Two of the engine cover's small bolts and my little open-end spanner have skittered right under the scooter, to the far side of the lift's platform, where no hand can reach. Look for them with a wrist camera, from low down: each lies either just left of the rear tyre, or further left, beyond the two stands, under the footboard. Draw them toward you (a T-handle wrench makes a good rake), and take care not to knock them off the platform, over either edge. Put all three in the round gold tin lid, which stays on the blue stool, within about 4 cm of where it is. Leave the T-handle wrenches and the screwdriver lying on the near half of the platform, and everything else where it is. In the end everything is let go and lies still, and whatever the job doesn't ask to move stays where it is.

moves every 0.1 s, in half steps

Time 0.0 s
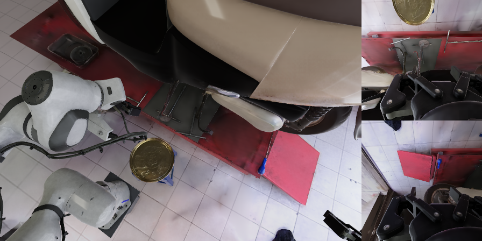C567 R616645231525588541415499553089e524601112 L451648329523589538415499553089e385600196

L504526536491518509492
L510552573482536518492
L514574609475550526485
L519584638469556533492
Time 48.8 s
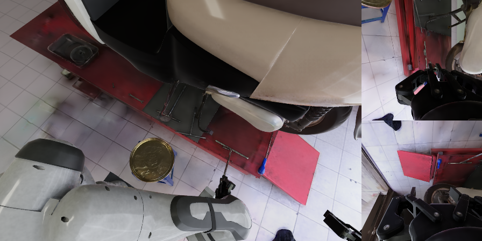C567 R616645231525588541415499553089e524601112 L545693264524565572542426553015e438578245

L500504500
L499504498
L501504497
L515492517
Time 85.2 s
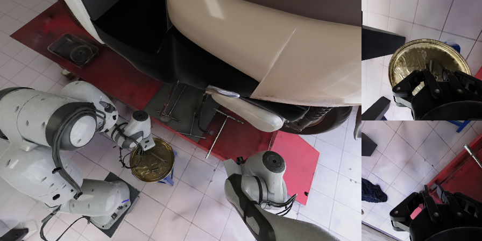C567 R569720271500600500479500598031e560578183 L443754306486596477521525594030e424586287

L469392554515500490500
L443382569516502492500
L424388580517502494500
L419400585516502492500
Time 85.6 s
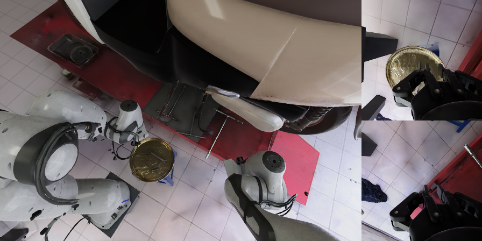C567 R569720271500600500479500598031e560578183 L438738320492599488521513597030e421578268

L422410586513502491500
L426418588513502489500
L428420594511502490500
L433422598510502488500
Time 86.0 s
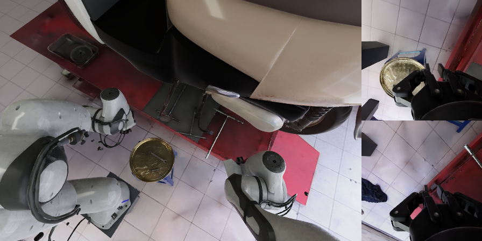C567 R569720271500600500479500598031e560578183 L427725336496600499522501598030e420576258

L452446566504502491500
L474470533499502494500
L492492506496502496500
L500500496493502495500
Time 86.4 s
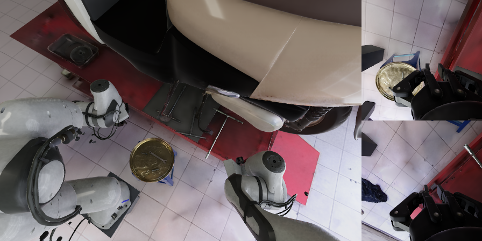C567 R569720271500600500479500598031e560578183 L422720343498600503522497597030e419575256

L502502495493502495500
L502502495493502495500
L500502496494500496500
hold
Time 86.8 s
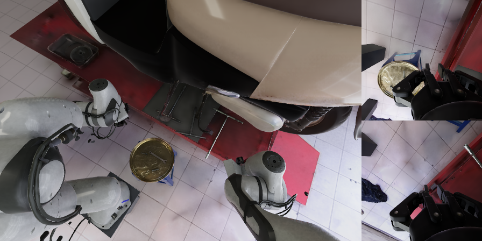C567 R569720271500600500479500598031e560578183 L422720342500600501523499597030e419575256

hold
hold
hold
L501504502
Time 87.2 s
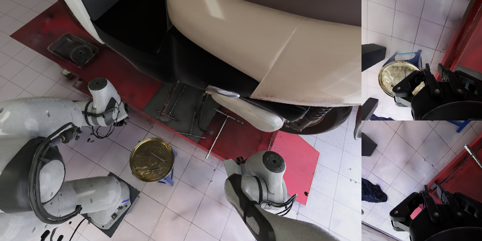C567 R569720271500600500479500598031e560578183 L422720342500600500523500597030e419575256

L501504502
hold
hold
hold
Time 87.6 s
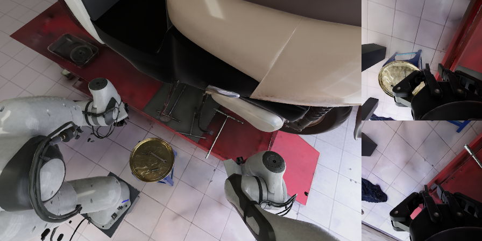C567 R569720271500600500479500598031e560578183 L422720342500600500523500597030e419576256

hold
hold
hold
hold
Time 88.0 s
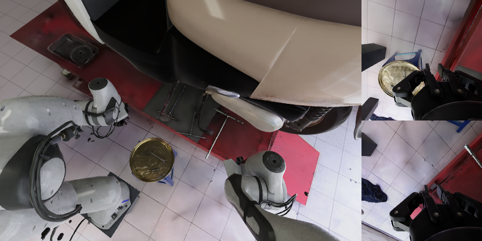C567 R569720271500600500479500598031e560578183 L422720342500600500523500597030e419576257

hold
hold
hold
hold
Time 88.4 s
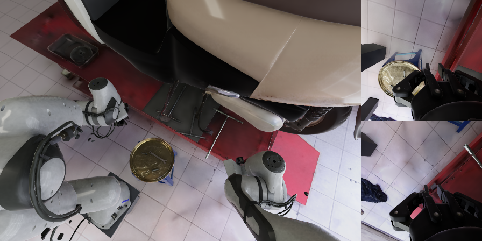C567 R569720271500600500479500598031e560578183 L422720342500600500523500597030e419576257

hold
hold
hold
hold
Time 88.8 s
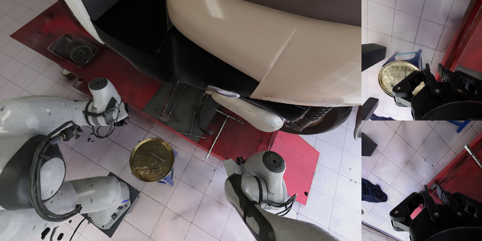C567 R569720271500600500479500598031e560578183 L422720342500600500523500597030e419576257

done
